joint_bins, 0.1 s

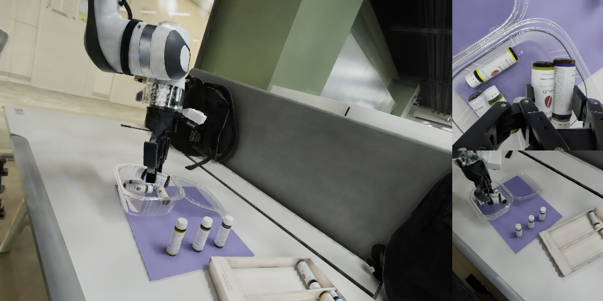R joints 22 18 -5 -141 -25 157 -93, 445 118 93, 3 -21 -98, -73 -67 12, 43. Camera 127 -320 345, 76 61 -24, 65 -68 34

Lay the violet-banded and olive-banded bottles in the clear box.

129 128 128 128 127 129 128 10
